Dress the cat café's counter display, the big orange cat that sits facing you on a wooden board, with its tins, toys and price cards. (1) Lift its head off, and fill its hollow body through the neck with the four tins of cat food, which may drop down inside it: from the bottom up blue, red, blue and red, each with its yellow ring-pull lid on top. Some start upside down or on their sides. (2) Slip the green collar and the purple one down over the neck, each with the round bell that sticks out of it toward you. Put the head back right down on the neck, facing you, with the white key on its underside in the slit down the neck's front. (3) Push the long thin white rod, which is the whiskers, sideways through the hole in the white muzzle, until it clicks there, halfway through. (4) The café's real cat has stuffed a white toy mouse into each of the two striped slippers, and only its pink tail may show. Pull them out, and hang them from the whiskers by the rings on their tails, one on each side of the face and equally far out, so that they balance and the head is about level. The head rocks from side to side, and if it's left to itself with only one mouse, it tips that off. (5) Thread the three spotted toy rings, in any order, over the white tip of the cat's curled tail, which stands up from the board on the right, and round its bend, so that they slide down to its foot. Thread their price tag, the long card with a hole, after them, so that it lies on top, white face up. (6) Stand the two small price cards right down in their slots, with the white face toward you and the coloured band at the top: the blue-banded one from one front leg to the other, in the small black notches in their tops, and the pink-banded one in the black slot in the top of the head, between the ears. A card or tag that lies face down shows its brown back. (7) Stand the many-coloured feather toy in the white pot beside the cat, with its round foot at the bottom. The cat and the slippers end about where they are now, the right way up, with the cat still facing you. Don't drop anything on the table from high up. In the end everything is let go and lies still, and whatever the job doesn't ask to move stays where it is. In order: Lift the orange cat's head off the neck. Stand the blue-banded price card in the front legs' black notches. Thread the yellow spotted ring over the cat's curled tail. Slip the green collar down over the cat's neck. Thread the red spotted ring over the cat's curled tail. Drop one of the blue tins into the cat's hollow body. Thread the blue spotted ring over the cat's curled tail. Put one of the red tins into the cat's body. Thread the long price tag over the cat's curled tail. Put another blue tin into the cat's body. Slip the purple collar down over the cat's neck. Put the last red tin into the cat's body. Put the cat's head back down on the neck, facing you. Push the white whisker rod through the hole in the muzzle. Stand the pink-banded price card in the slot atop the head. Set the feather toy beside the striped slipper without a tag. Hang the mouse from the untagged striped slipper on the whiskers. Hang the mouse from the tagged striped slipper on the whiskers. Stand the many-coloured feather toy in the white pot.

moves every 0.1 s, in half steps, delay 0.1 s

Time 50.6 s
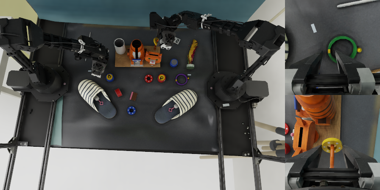C576 R522708372457590500502501600043 L444731347477597507526499596026

R499494502 L498502501
R499496504
R501496502
R501496502
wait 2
R500496500
hold
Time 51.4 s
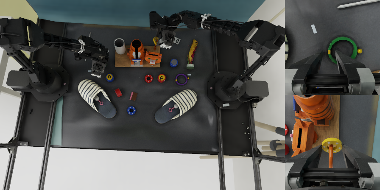C576 R522708373457590501502500600043 L443731347477597507526499597026

hold
hold
hold
R500500500500500500516 L500500500500500500474
R502502499500500500516 L500500500500500500474
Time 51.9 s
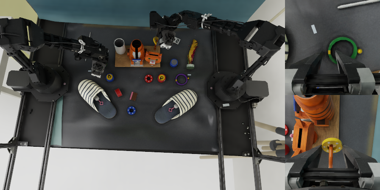C576 R522708373456590501503500600051 L443731347477597507526499597009

R499500498500500500511 L498500501500500500487
hold
hold
hold
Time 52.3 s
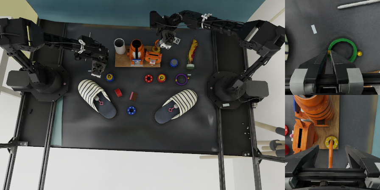C576 R522707373456590502503500600057 L443731347477597507526499597004

R515468502 L508472500499510496496
R530436504502502501500 L516444500500522494496
R527430478504494491500 L518438499502530493496
R516440459507488481500 L522444498502534493496
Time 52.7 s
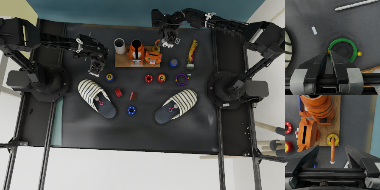C576 R526700372458591502502499600057 L443725348478597509534499594004

R503458448506484478500 L520460497503532495496
R489482443505482478500 L518462499501536498496
R484502448505486480500 L518462504502542499496
R482514449505486478500 L520460505500546500496
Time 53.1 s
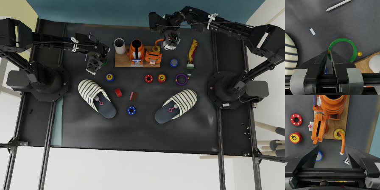C576 R525695362469595502494496600057 L444720348480597513553500585004

R480518447505486478500 L520458505500546500496
R476528440504484474500 L524460506501542498496
R470530433505482472500 L528462505501538496496
R470530433505482472500 L528464503500534494496
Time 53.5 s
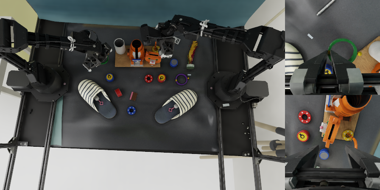C576 R521697352482598503484494599057 L445715349482597517572502569004

R467532432505482474505 L530464502502534493496
R468536434507482471505 L530464504503534495496
R469534438507484473500 L534464503503534495496
R469536436507482471500 L532466504501534496496
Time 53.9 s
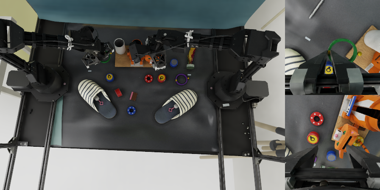C576 R514702339499600506472494596062 L448711350486597520585502552004

R469540438507482471500 L535464505500534494496
R470540440507482471500 L535466505502532493496
R470546442507482471500 L535466507502534493496
R471554446507482471500 L537464507502536493496
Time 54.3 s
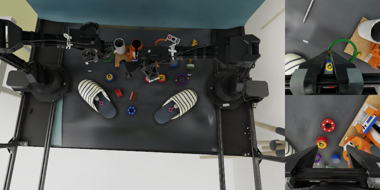C576 R509708329512599509463496593062 L451707351490597521593502537004

R475552453507484473500 L535466507502532493496
R491552488504490482500 L539464508502536493496
R505554519502496491500 L544460511502542493496
R506538530 L547458514502546493496
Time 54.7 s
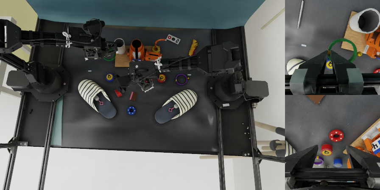C576 R505716324521597513455498590062 L455704352494597522599502516004

R509524525 L548456516502546493496
R509512512 L548458518502546493496
R510510506 L548460518502544491496
R508510508 L548462518502544493496
